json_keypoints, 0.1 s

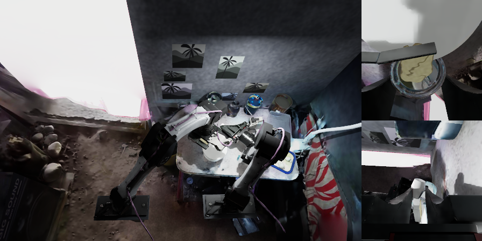R 338 -227 79, 75 65 -6, 3 -12 -99, 22. L 305 -106 56, -8 -7 -99, -75 66 2, 71. Camera -124 8 975, 49 -3 -87, -2 -100 2
{"right": {"points": [247.7, -305.0, 85.3, 337.6, -224.0, 99.5, 338.9, -229.1, 57.9]}, "left": {"points": [315.0, -97.9, 175.2, 270.6, -75.9, 56.8, 339.2, -135.9, 55.0]}}

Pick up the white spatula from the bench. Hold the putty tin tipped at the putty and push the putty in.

{"right": {"points": [250.9, -306.1, 84.9, 341.8, -227.3, 87.8, 342.0, -229.3, 67.9]}, "left": {"points": [314.5, -97.4, 176.9, 286.1, -89.2, 58.0, 323.5, -122.1, 57.2]}}
